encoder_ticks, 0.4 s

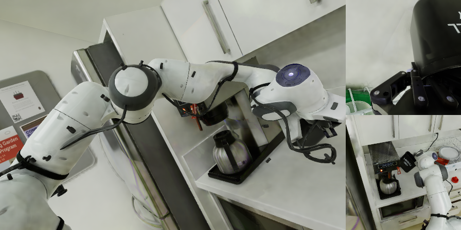R joints -22 60 -20 -71 77 149 -11, 710 -474 114, 64 -3 -76, 76 18 63, 6. Camera -43 -522 472, 75 65 -11, 54 -71 -45
1792,2734,1820,1235,2924,3738,1923,6

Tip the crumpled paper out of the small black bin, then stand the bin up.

1811,2678,1827,1135,2971,3723,2122,0
